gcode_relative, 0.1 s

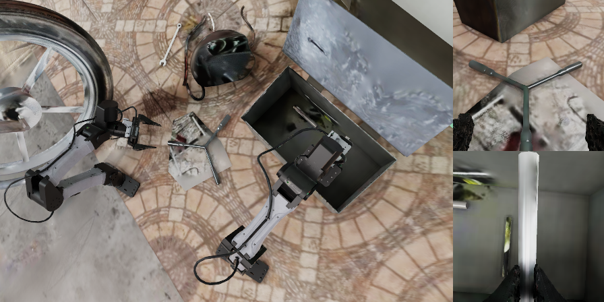R 437 -414 276, 47 -14 -87, -23 -97 3, 12. L 246 174 149, 32 -87 -38, -94 -35 0, 84. Camera 280 -428 1215, 4 30 -95, 49 -84 -24

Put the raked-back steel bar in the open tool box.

T1 G91 G1 X2.8 Y-3.3 Z-20.5 A1.1 B3.0 C-0.4 S0.0
T2 G91 G1 X0.3 Y0.0 Z0.5 A0.0 B0.0 C0.0 S84.5
